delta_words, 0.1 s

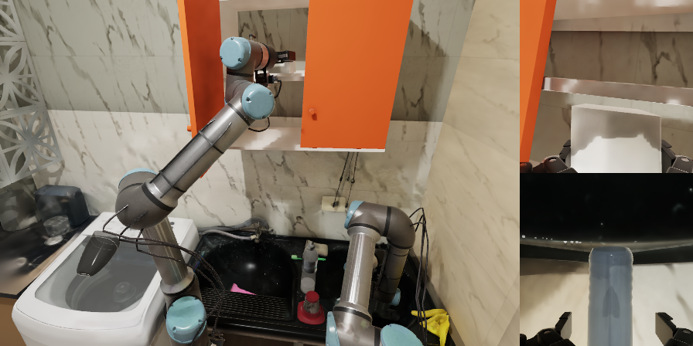R 651 908 1089, 82 11 56, -56 0 83, 88. L 69 37 1034, 43 9 90, -90 14 42, 84. Camera 996, 0 41 91, 100 0 0

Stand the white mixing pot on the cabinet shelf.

L right 6 away 21 tipaway 0 close 40
